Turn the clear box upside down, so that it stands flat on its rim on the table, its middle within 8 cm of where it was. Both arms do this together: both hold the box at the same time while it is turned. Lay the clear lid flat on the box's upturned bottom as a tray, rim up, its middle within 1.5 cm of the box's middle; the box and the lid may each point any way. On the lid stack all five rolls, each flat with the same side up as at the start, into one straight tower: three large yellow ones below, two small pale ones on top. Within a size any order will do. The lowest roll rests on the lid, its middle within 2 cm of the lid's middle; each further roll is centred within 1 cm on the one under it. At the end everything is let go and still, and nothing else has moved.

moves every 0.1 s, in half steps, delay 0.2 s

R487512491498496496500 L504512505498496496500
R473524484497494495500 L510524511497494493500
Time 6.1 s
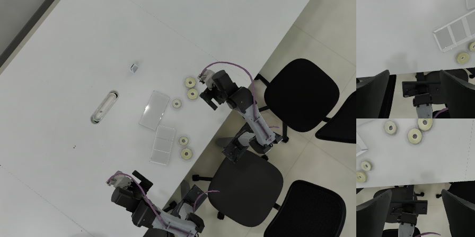C584 R541791311464588531563499578087 L455790206466589531564498577087

R441552464494486487493 L519554522493486486492
R417572451491484482493 L527572534490480483492
R398592440488482475481 L536588538487472477480
R393600438489482472485 L539592539486466476484
R393604438491482471476 L537598540483462475474
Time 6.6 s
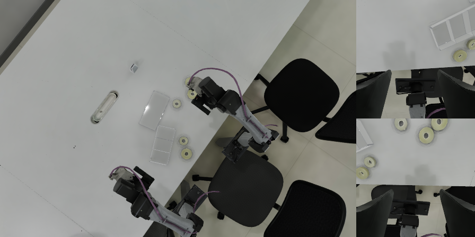C584 R533797305465590525555499583081 L458799209473593526561495579080

R395602437492482473483 L533604542483460475482
R395602437492482473481 L533606542483460473482
R390598437492482475490 L535604541483462473491
R382592439493480481493 L535604541483462475494
R382588439494480483500 L536606543483464475500
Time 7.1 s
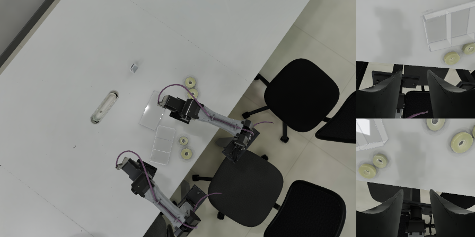C584 R508823289486599508537497593044 L467822218490599509541496591041

R401586445493482486500 L532598535487468477500
R415586452492484488500 L527590529491472480500
R444562467495488494500 L520562519496480487500
R463540478497492499500 L516540515498488492500
R476514487498496505500 L511520513500494496500
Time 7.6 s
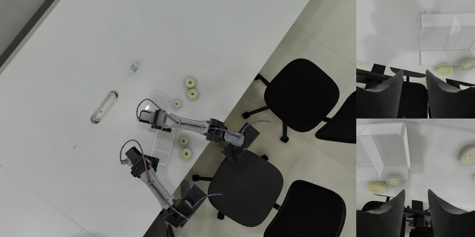C584 R489844279501600503524497597040 L472843224504600497523502597038

R476498492499498507500 L508510512
R480496492499498507500 L506508508
R482496491498498505500 L506506508
R487498491 L506506508
R487498491 L506506508
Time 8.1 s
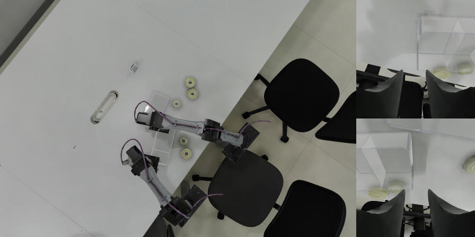C584 R487848278502600502522497597040 L473846224506600497518502598038

R489500490 L505506506
R492502493 L504504505
R496502495
hold
hold
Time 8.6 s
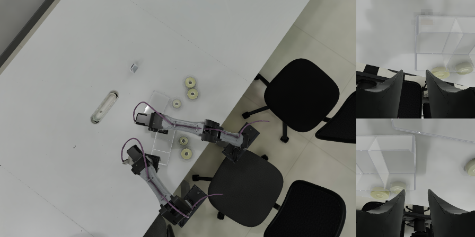C584 R486847277501600501522498598040 L473846225507600497519502598038

hold
R497520499499498494491 L499518498499502494491
R496536497499498489491 L497534499498502487491
R502546495497498484495 L500540496497502484495
R506532495498498486500 L500528496498502487500
R505522497499498494500 L495518494502502495500
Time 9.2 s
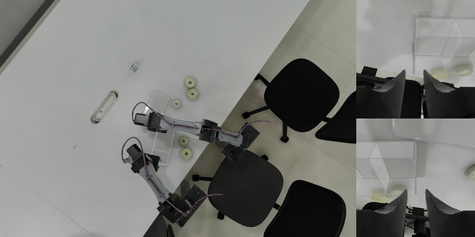C584 R484851276503600501521499598031 L474850226510599496519502598030

R502514499 L493516495
R505514497 L494518492
R512520497 L494516492498502496500
R516520497498500492500 L494516492
R516520497498500492500 L492516493
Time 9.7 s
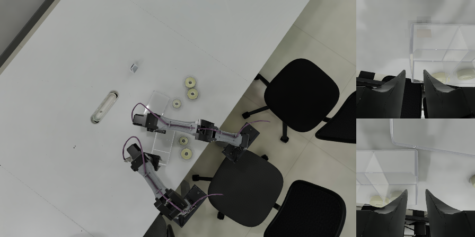C584 R483856276506600500521499598031 L475855227514599496519501598030

R516524497498500492500 L492514493
R516526497498500492500 L492510493
R518524496498500492500 L494506492
R518520496498500492500 L492502493
R518516496498500492500 L492500493
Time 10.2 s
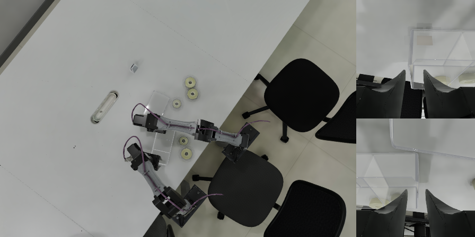C584 R483858276505600500521499598031 L475858227515599495520502598030

R516514497498500492500 L492500493
R516514497498498492500 L492500493
R516514497498498492500 L495500494
R516512497499500494500 L496500495
R511508499
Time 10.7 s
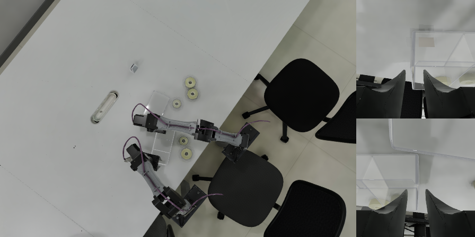C584 R483859276506600500521499598031 L474858226515599495520502598030

R504500500
R498496501
R498496501
R498496501
R498496501
R498496501
hold
R498496501
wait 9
R498496501500500500470 L500500500500500500469
R500498500500500500470 L500500500500500500469
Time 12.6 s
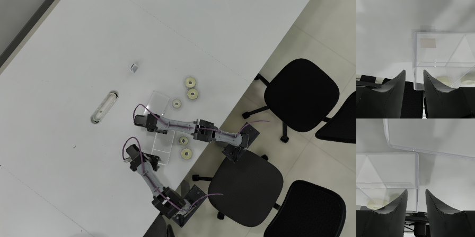C584 R485860276509600499521499598031 L473858226515599495520501598030

R498496501501500502488 L500500500500500500488
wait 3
R499488498500498504499 L501492502502500504498
R499480498502498508499 L502484504503500507498
R500464500504500522499 L500468504505500520498
R500448500507500534499 L497450504509500533498
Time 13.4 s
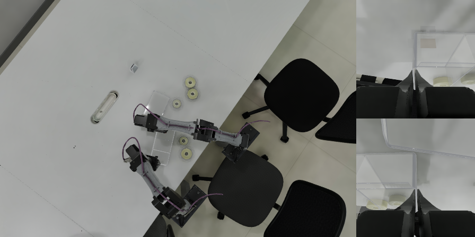C584 R485860276509600500521498598002 L473858225515599495520502598002

R502436504509502542499 L495440507512504548498
R505434506511504546499 L494438510512506554498
R510448506512506548499 L491452513512508554498
R514460507511508546499 L491464513512508554498
R516472506510510544499 L491472513512510552498
